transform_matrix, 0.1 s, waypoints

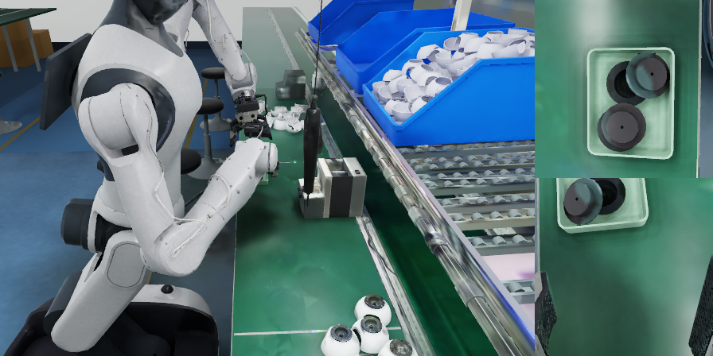R 292 111 103, 9 84 -53, 99 -10 0, 71. L 262 227 132, 13 -65 -75, -99 0 -17, 119. Camera 252 -1045 680, 4 88 -47, 100 -5 0
right matrix: 0.058 0.995 0.087 0.292 0.530 -0.104 0.842 0.111 0.846 -0.003 -0.533 0.103; gripper: 0.071
left matrix: -0.105 -0.986 0.129 0.262 -0.761 -0.004 -0.649 0.227 0.640 -0.167 -0.750 0.132; gripper: 0.119

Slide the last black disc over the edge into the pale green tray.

done
